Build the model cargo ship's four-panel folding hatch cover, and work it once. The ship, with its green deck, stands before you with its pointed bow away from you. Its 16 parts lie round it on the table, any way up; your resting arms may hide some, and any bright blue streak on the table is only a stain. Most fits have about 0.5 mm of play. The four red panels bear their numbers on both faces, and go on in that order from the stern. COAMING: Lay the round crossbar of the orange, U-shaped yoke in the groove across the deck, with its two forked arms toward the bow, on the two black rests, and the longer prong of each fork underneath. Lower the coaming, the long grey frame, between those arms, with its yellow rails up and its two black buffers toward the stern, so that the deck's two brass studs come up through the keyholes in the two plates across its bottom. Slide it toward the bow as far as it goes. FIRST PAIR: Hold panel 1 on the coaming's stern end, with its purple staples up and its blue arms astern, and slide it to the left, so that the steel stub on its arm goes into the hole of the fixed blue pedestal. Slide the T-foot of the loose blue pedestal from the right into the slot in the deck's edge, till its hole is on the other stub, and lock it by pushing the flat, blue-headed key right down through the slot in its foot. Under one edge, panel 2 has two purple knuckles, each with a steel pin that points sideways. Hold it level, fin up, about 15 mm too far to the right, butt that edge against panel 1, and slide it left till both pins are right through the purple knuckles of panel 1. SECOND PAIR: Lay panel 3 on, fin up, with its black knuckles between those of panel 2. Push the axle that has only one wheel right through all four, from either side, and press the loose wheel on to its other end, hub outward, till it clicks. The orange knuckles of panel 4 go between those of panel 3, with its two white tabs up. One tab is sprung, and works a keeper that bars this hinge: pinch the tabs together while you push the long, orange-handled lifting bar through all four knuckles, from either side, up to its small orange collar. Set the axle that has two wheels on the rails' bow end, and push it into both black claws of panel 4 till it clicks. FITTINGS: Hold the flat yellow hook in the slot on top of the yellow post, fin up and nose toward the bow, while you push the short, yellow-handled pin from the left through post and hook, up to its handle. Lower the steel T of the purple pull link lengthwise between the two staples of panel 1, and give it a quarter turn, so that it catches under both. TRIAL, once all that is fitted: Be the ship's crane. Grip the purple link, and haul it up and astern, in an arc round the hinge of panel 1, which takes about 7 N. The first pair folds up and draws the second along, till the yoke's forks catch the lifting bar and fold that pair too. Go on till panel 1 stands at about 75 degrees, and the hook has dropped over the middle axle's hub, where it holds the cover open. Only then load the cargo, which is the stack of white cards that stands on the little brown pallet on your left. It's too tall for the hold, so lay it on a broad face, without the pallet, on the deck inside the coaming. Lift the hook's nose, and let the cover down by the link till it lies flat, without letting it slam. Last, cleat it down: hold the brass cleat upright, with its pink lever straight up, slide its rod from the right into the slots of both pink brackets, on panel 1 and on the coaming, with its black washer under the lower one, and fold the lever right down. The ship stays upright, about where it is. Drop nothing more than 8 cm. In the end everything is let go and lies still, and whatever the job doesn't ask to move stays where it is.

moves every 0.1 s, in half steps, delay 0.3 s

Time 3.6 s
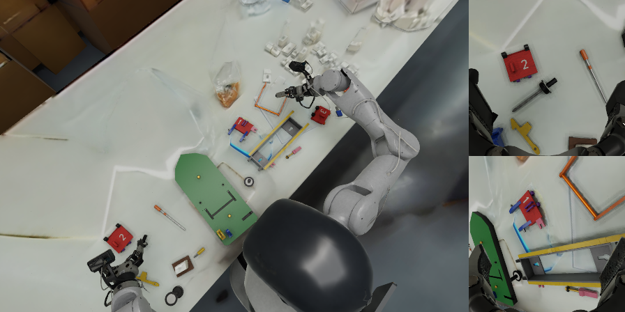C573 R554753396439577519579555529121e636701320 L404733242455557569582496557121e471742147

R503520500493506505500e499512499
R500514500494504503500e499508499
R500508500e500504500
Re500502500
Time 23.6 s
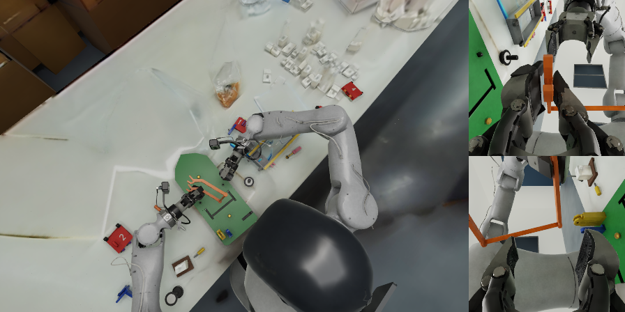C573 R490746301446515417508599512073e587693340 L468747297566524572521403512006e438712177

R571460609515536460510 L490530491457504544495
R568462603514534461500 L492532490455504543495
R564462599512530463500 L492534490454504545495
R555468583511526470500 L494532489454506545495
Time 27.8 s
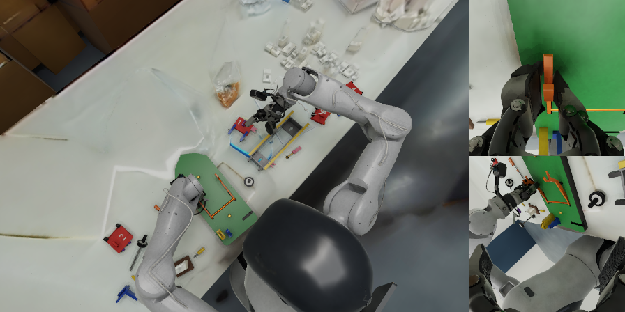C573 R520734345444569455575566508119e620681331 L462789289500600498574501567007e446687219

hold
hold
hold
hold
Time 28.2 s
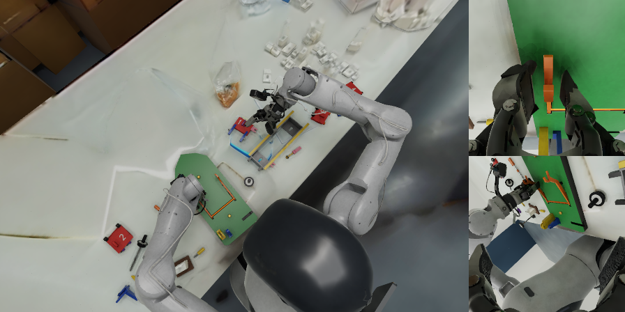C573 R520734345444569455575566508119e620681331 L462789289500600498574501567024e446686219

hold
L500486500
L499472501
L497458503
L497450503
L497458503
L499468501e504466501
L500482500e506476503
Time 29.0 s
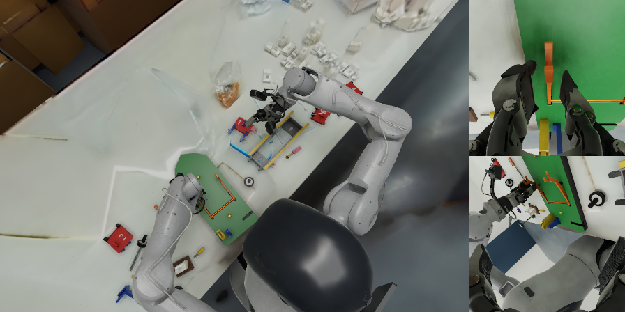C573 R520734345444569455575566508119e620681331 L461783289500600498574502567024e446683219

L497492500
hold
hold
hold
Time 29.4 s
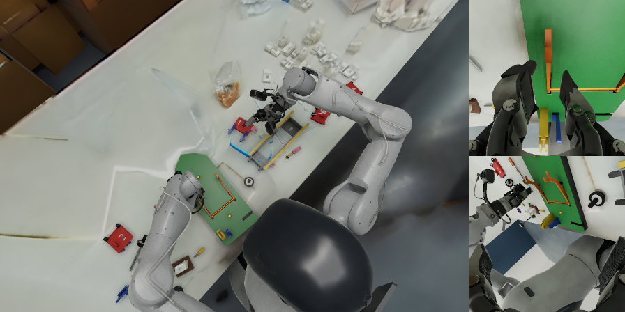C573 R520734345444569455575566508119e620681331 L461777290500600498574501567024e446678218

hold
R502506507508498497460 L487490488501492496540
R505512515518494492460 L475480474504484493540
R507522528535488486460 L448460453511470488540
R509528538547482478460 L435446438515460484540
R510530542554476476466 L417436424516452479540e458472359
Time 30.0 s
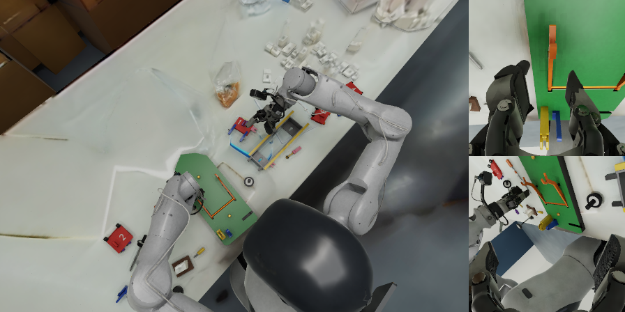C573 R521735347445572458576564511098e620680331 L460776288502600499572500570045e445677214

R512532546557474476480 L417432422517450478539e475472355
R512534546556470478494 L410432418518450481523
R511534548553464481500 L413434418519450479510
R510536545549460482500 L414432416517448478500
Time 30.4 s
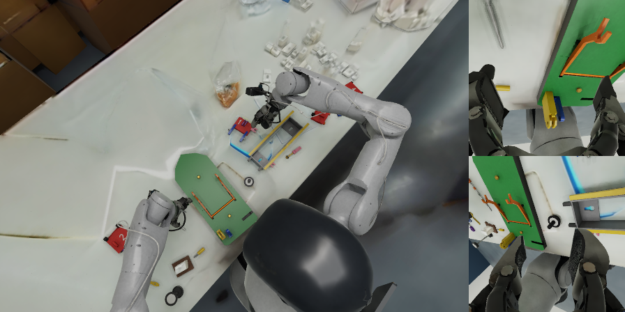C573 R524742356462590480580543541046e616675332 L446765275513599510548484587103e437674191

R510538539547458484500 L414430419517448478500e523498383
R509538532545452484500 L416430423519450479500e529500397
R505538524540450485500e489482498 L414434422518452481500
R505538515535446486500 L426444432513458482500
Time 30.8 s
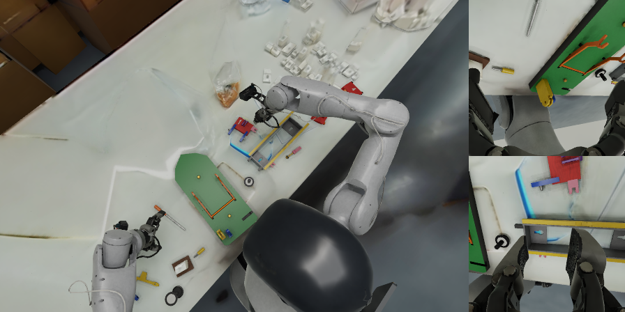C573 R527750368476597508569511572043e612670332 L427752258521594528510469595119e437673164

R509540508530442484500 L438454446512466487500
R513542495523440486500 L457468464508476491500
R515544484519440485500 L472478474505484494500
R527544473512440484500 L488488489503494497500
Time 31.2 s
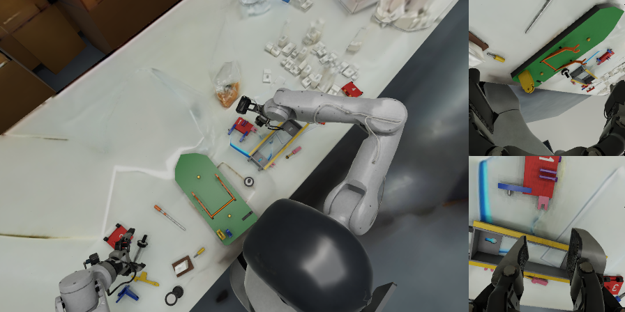C573 R529757374478594527536482592043e610668332 L411739243522587545477460589119e442675147

R537544463506438481500 L494494497
R553546454498440479500 Le501486501
R566546446492442476500 Le501484501
R582546443487448472500e522494488 L496498499
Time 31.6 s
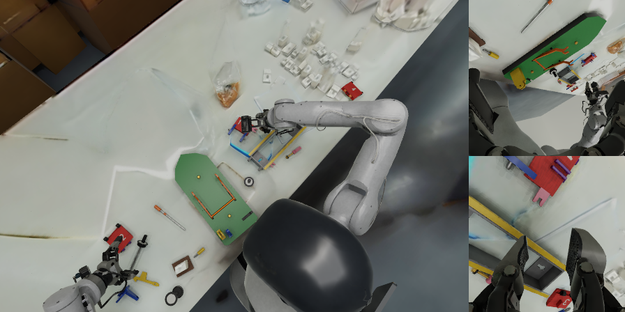C573 R532765372476593529489468594043e613668331 L406736238521585549467459585119e444676143

R595544441482452470500e514488488
R590536452485464472500
R576528461488474478500
R551520471489482485500
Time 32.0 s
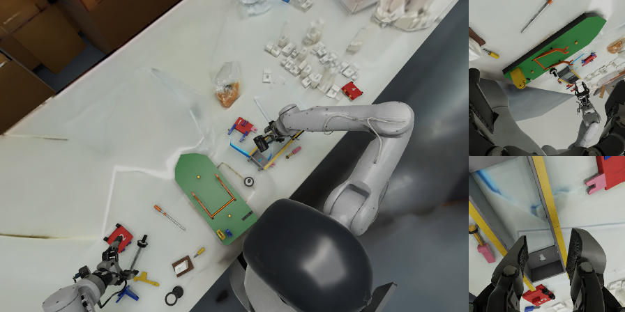C573 R547775361486598513446481582043e618669329 L406736238521585549467459585119e444674143

R533514482492488490500e482478499 Le504484501
R515506492497494494500e482476499 Le504484501
R510502501
hold
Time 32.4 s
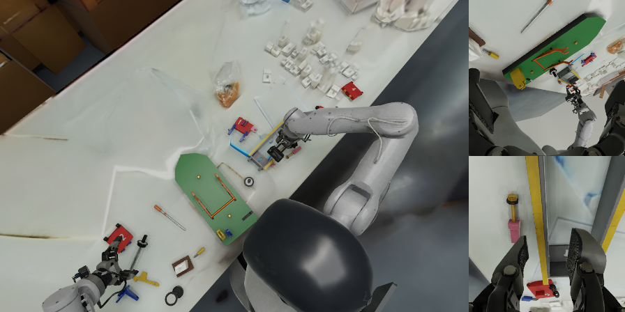C573 R560780354499600503430497572043e619668328 L406736239521584549467459585119e444674143

hold
hold
R499516499
R499534499
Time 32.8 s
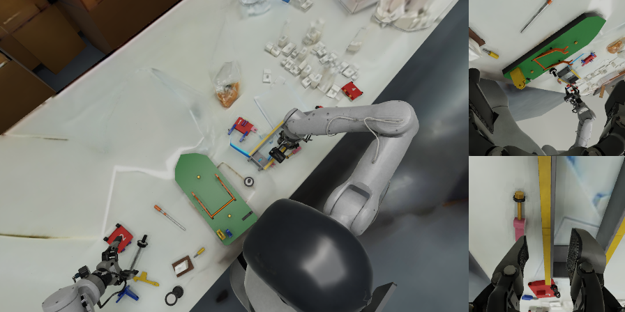C573 R562781354501600502429499570043e617666328 L406736239521585549467459585119e444672144

R500546497
R501546496e478512515
R501538496e475504512
R503530500
R501518501
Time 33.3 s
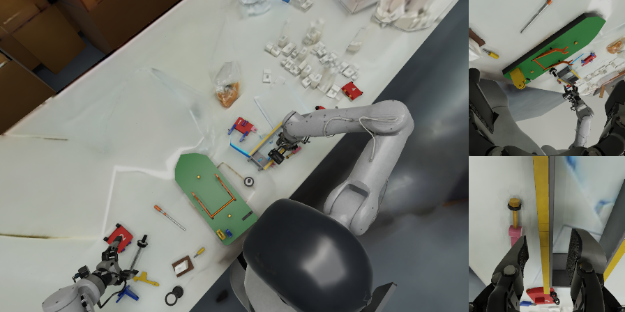C573 R561787354500600502429499570043e615669330 L406736239520585549467459585119e444672144

R501506499
hold
hold
hold
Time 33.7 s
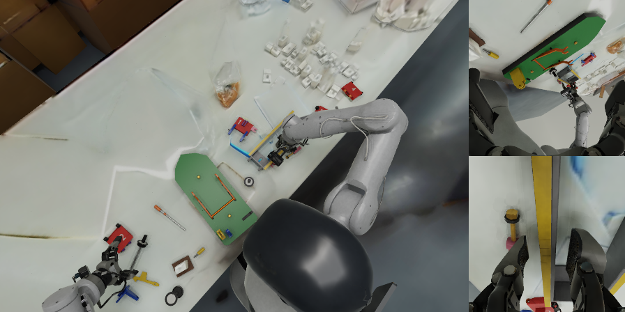C573 R562792353501600502429499570043e612670332 L406736239520585549467459585119e444672144

R500502500500500503460
R500502500500500503460
R500502500500500500471
R500500500500500500483
R500500500500500500483
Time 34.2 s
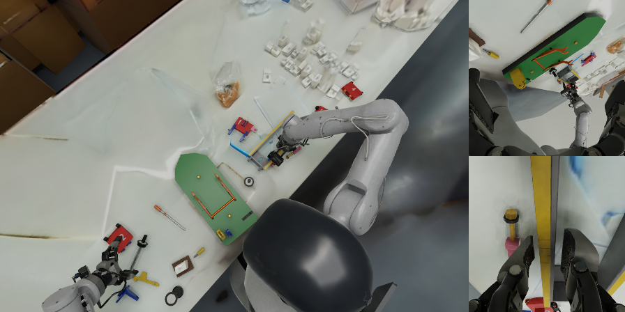C573 R562792353500600502429499570023e612670332 L406736239520585549467459585119e444672144

R500500500500500500483
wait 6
R500484500
R500466500
R491442498500496500490
R483428495501492501490e491440478
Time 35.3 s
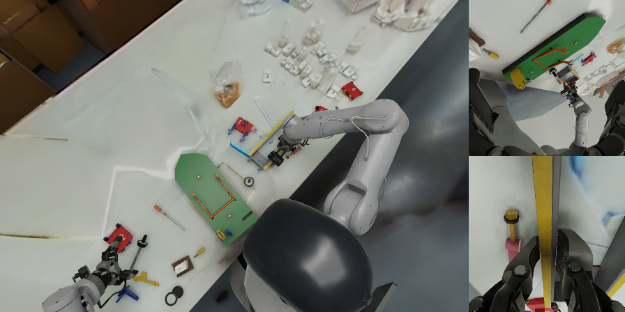C573 R562792353500600502429499570017e612669332 L406736239520585549467459585119e444672144

R460406482501480501490e475420471
R446390473503470500490
R428384464504462501490
R420388460503460503490e454420458
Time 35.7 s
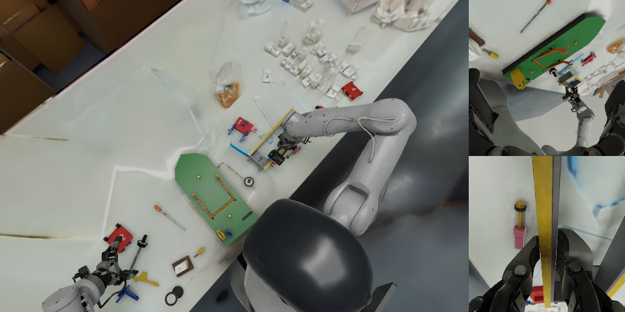C573 R559780351500600501426500567017e612662328 L406736239520585549467459585119e444672144

R410402450501454501490e436424460
R409412449507448498490
R395434440504444501490
R389452434501442501490
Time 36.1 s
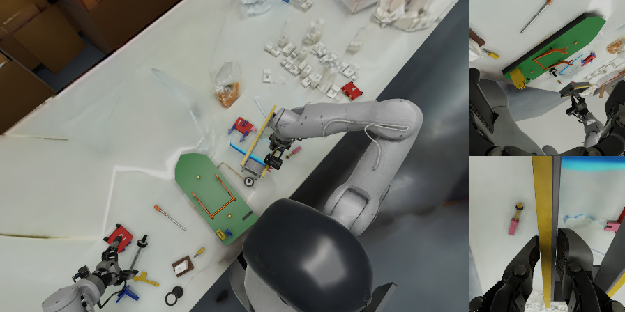C573 R545759342499600500411499545017e605648322 L406736239520585549467459585119e444672144

R386476429500440500490e396480489
R385494427501438499490e383488485
R386522429501440499490
R388540427503442500490
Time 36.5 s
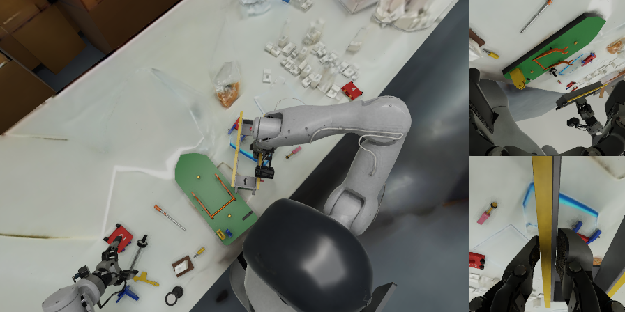C573 R523747330498600501400498507017e591642319 L406736239520585549467459585119e444672144

R401568431500446500490e367522471
R408586435499450499490e363526454
R430596452504458496490
R437600456503464497490
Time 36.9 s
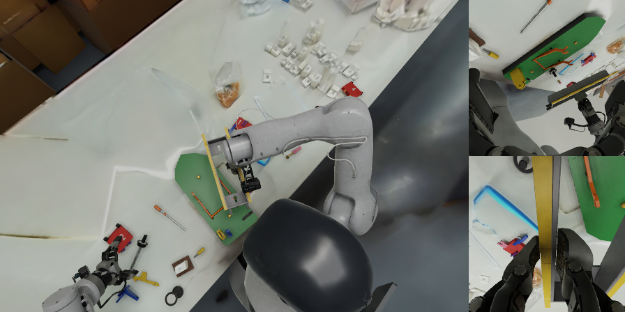C573 R499752315497600501406497466017e568644317 L406736239520585549467459585119e444672144

R460590464500476497490e418548468
R480576471499486499490e439536469
R499554489501494499490
R505540494
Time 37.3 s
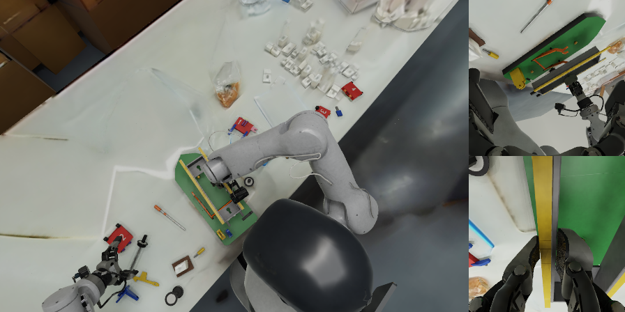C573 R483770305497600501420498441017e546651311 L406736239520585549467459585119e444672144

R504520498
R503506500
hold
hold
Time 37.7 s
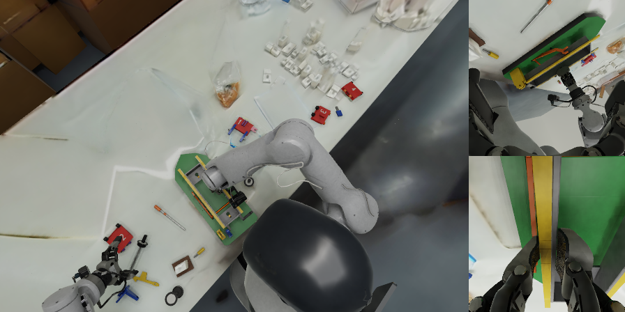C573 R482780301497600501422498437017e539657308 L406736239520585549467459585119e444672144

R501502499500500500504
R504506496
R504508496
R504508493
R504508493
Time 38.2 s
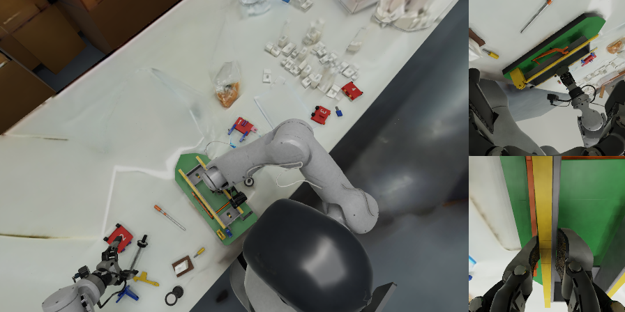C573 R483781301497600501422498437018e539657308 L406736239520585549467459585119e444672144

R504508493
R503506494
R501506496
R500508497
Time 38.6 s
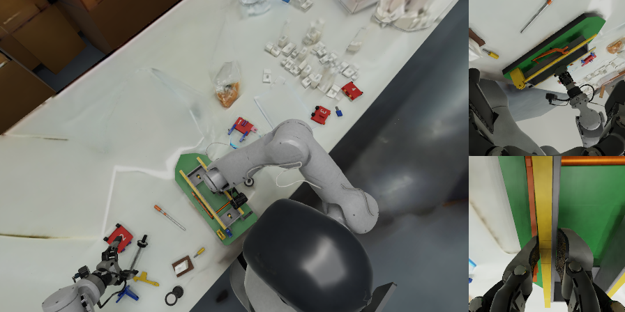C573 R483782301497600501422498437018e538658308 L406736239520585549467459585119e444672144

R500508497
R500508500
R499508501
R499508501
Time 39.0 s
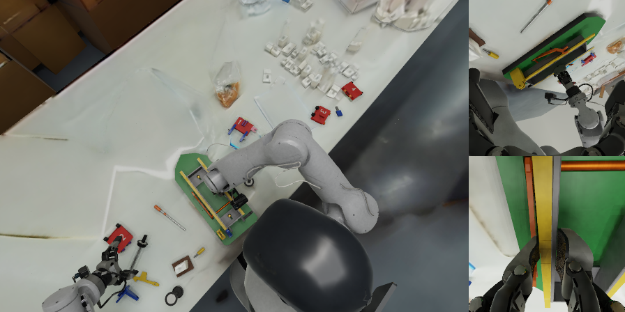C573 R484783300497600500422498437018e538658309 L406736239520585549467459585119e444672144

R499506501
R499506501
R499506501
R499504501
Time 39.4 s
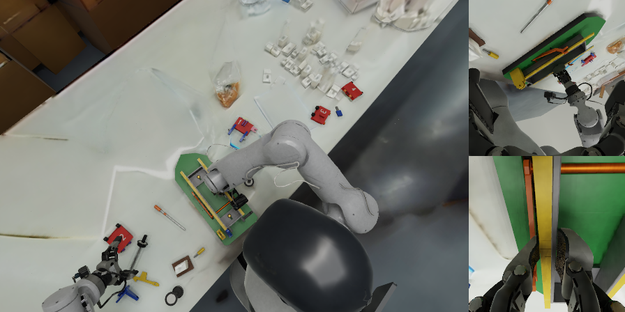C573 R484785300498600500422498437018e537659309 L406736239520585549467459585119e444672144

hold
hold
hold
R497500503
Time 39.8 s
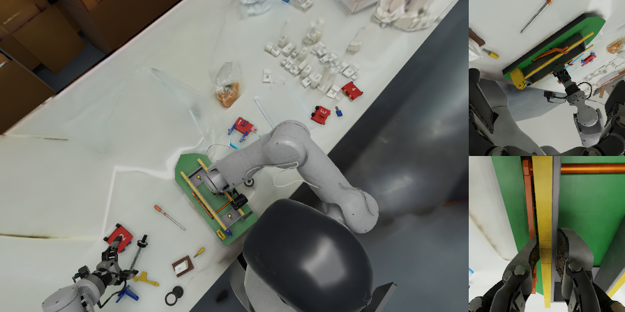C573 R484785300497600500422498437018e537660309 L406736239520585549467459585119e444672144

R496498504
R495498506
R493500507
R495500506
R492498509
R489498512
R488498513
